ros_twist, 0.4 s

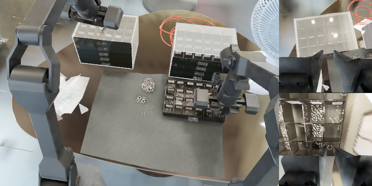R 294 -198 30, -2 -1 -100, 3 -100 1, 15. L 453 229 208, 44 -7 -89, -15 -99 0, 23. Camera -119 -1 702, 55 9 -83, 16 -99 0

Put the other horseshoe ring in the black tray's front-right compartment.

right_twist: {linear: {x: -0.001, y: -0.003, z: 0.027}, angular: {x: 0.00, y: -0.02, z: 0.00}}
right_gripper: {position: 0.025}
left_twist: {linear: {x: 0.000, y: 0.000, z: 0.000}, angular: {x: 0.00, y: 0.00, z: 0.00}}
left_gripper: {position: 0.024}
